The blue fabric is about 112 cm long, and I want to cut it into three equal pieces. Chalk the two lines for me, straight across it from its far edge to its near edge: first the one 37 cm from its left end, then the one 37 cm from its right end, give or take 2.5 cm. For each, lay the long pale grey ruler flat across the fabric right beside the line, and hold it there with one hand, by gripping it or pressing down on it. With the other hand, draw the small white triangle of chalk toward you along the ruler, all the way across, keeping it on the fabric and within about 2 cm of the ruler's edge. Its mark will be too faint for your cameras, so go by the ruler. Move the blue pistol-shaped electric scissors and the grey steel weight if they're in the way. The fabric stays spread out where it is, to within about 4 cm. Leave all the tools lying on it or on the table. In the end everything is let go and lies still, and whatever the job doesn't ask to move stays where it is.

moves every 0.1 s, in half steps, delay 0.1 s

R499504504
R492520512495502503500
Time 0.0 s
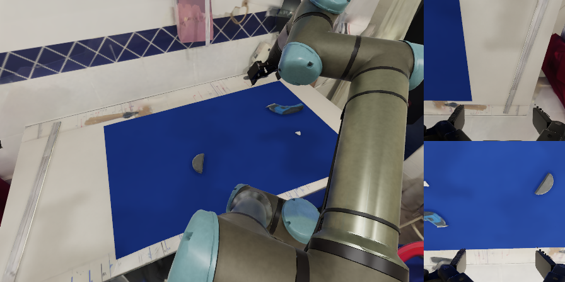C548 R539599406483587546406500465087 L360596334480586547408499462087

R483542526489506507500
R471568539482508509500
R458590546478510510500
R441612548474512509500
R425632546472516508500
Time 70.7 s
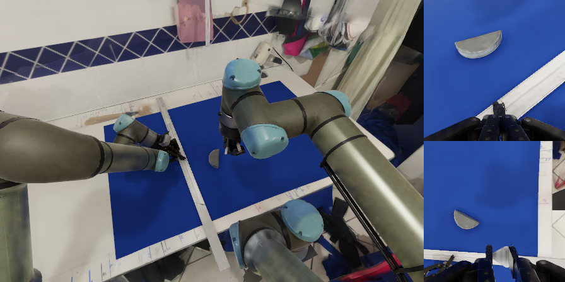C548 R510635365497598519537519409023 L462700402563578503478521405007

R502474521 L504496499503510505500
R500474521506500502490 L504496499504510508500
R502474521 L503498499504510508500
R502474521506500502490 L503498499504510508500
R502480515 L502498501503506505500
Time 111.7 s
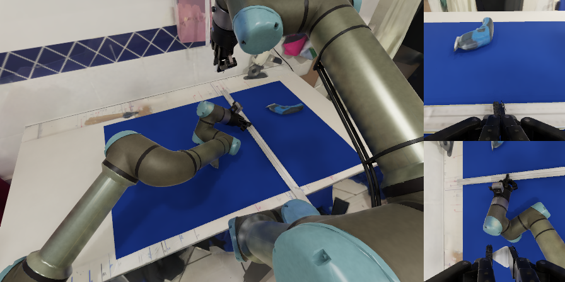C548 R503585406489591540534541416023 L547701458575560528534501406000

R499500577495500496490 L498510499
R499504604493500496490 L498510499
R500510626491500495490 L498512499
R502522647491500495490 L498512499
R504536667490500493490 L498510499
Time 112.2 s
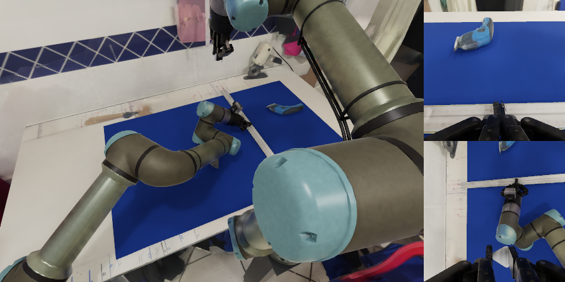C548 R502587428491593536536536414023 L547701458575560528534501406000

R508556681487502494490 L498510499
R513576693487502494490 L498512499
R520598697485502493490 L498512499
R526620699485500493490 L498510499
R531640694485500493490 L499510497
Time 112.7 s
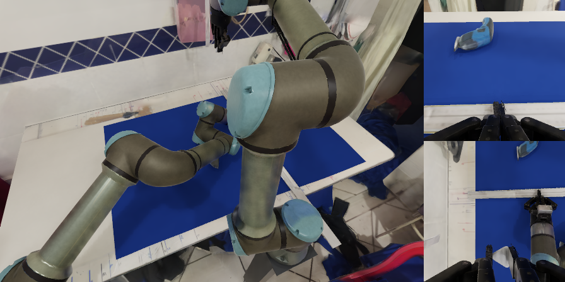C548 R505603471497596526536525410023 L547701458575560528534501406000

R536660685485500493490 L499510497
R542676675485500493490 L498510499
R544690659485500495490 L498512499
R549698639485500495490 L498512499
R549700618487500496490 L499510497
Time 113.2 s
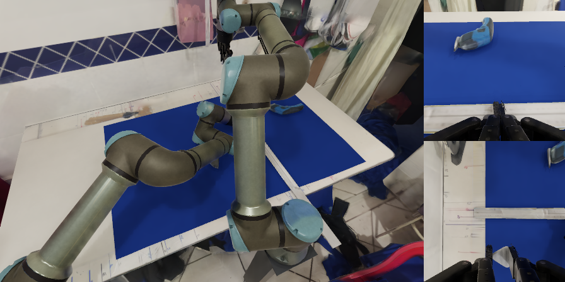C548 R514641511501599514537513408023 L547701458575560528534501406000

R549696597487500496490 L499510497
R547688578488500498490 L498510499
R544672560488500498490 L498510499
R539652544490500499490 L498512499
R530624530492500498490 L499512497
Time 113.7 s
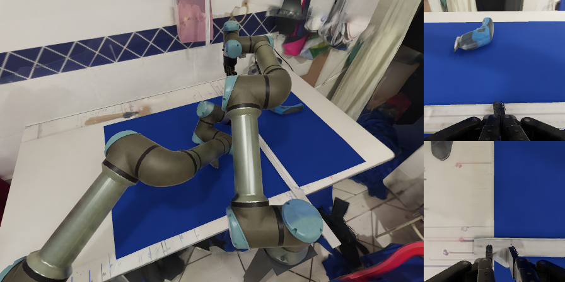C548 R524684531503600504537503407023 L547701458575560528534501406000

R524592518 L499510497
R516556509 L498510499
R509524505 L498510499
R502510501 L498512499
L499512497
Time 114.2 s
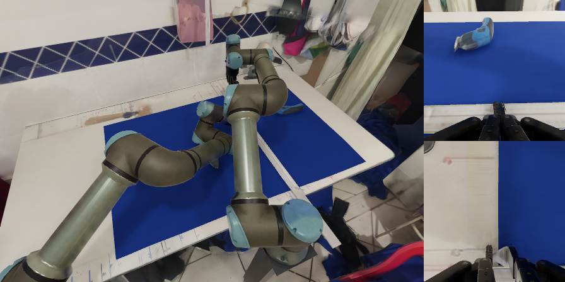C548 R528700534504600502537500407023 L547701458575560528534501406000

L499510497
L499510497
L498510499
L498510499
L498512499
L499510497
R500500500 L499510497
R502502501 L499510497
R503504499 L498512499
R503506499 L498512499
R503506497 L499510497
R502500501 L499510497
R503502499 L499510497
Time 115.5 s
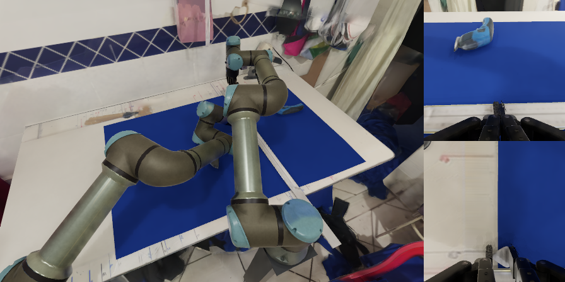C548 R528701534504600502537500407023 L547701458575560528534501406000

L498512499
R503500499 L498512499
R502498501 L499512497
L499510497
R502496501 L499510497
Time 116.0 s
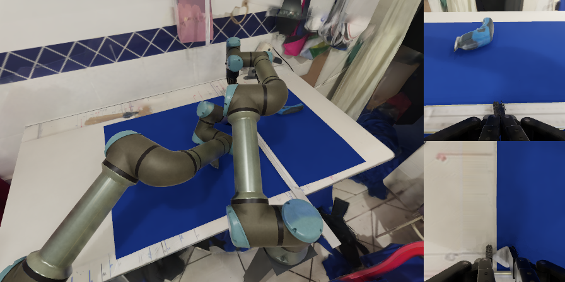C548 R529703534504600502537500407023 L547701458575560528534501406000

R502498501 L499512497
L499512497
R500500500 L499510497
L499510497
L499510497
R501498498 L499510497
L499510497
L499510497
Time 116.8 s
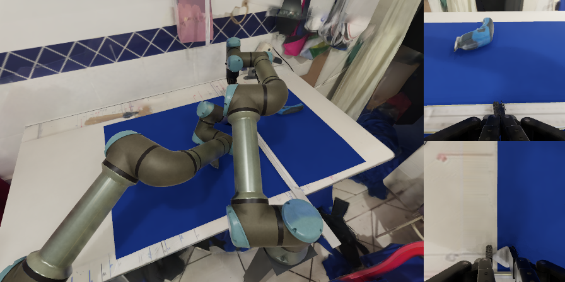C548 R529703534504600502537500407023 L547701458575559528534501406000

L499510497
L499510497
L499510497
L499510497
L499510497
L499510497
L499510497
L499510497
L499510497
L499510497
R501498496 L499510497
R499498496 L499510497
R500498494 L499510497
R500498494 L499510497
